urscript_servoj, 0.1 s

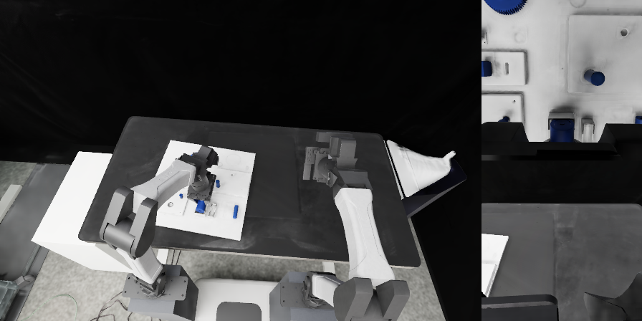R joints -1 72 70 -42 -1 0, 332 -250 207, 72 1 -69, 1 -100 -1, 72. L joints -22 97 67 -49 -3 -14, 278 136 48, 20 -3 -98, -13 -99 0, 29. Camera -118 -5 913, 56 1 -83, 5 -100 3
servoj([-0.0097, 1.2629, 1.2219, -0.7265, -0.0150, -0.0064]) # right
rq_move(7) # right
servoj([-0.3797, 1.6946, 1.1704, -0.8499, -0.0466, -0.2472]) # left
rq_move(155) # left

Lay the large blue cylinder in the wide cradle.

servoj([-0.3758, 1.7396, 1.1498, -0.8023, -0.0467, -0.2471]) # left
rq_move(255) # left
